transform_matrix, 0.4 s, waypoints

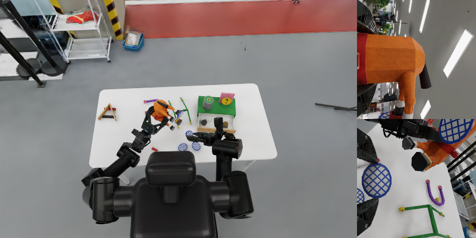R 395 -102 161, 43 74 -52, 48 -67 -57, 62. L 523 49 265, 71 -58 40, -63 -77 0, 72. Camera -96 -15 1280, 47 -2 -88, -3 -100 0
right matrix: 0.768 0.476 0.428 0.395 0.005 -0.673 0.739 -0.102 0.640 -0.566 -0.520 0.161; gripper: 0.062
left matrix: -0.310 -0.633 0.710 0.523 0.255 -0.775 -0.579 0.049 0.916 0.002 0.402 0.265; gripper: 0.072

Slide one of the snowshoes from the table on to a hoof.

right matrix: 0.766 0.438 0.470 0.391 -0.096 -0.645 0.758 -0.095 0.635 -0.626 -0.452 0.169; gripper: 0.021
left matrix: -0.310 -0.632 0.710 0.523 0.256 -0.775 -0.578 0.049 0.916 0.002 0.402 0.265; gripper: 0.031
